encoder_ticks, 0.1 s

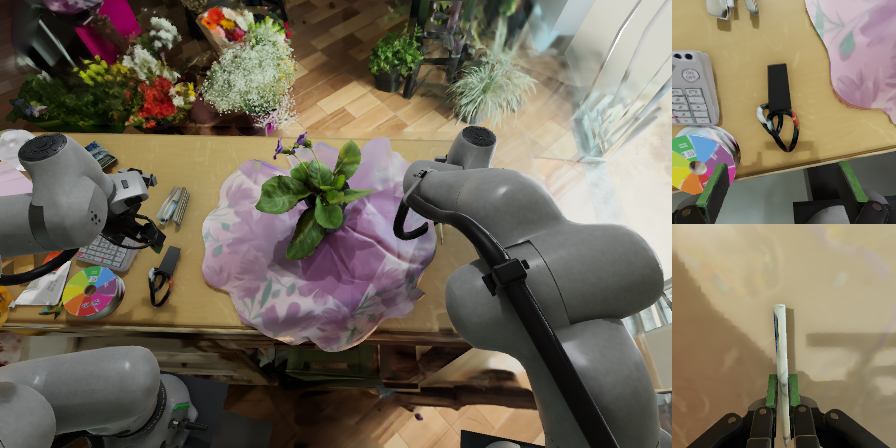R joints 48 39 -32 -110 32 141 -9, 592 -209 29, 0 0 -100, 13 -99 0, 8. L joints 20 -28 -1 -166 -1 137 24, 313 489 172, -1 0 -100, -5 -100 0, 86. Camera 11 -18 976, 47 9 -88, 18 -98 0
2590,2497,1687,796,2409,3647,1946,8,2271,1725,2034,164,2039,3607,2323,86

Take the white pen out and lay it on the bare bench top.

2591,2493,1685,792,2407,3647,1946,0,2271,1725,2034,164,2039,3607,2323,85
